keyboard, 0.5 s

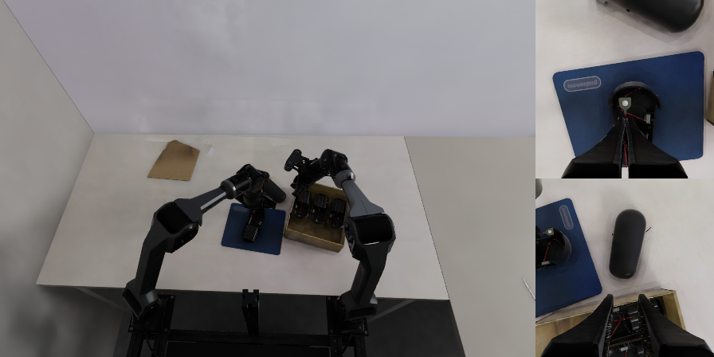R 119 903 568, -39 89 21, 51 2 86, 22. L -29 963 496, 3 100 5, 95 -1 -30, 0. Camera 1053, 2 84 54, 100 -2 0

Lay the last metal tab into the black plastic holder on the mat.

L> d4 f37 s4 x1
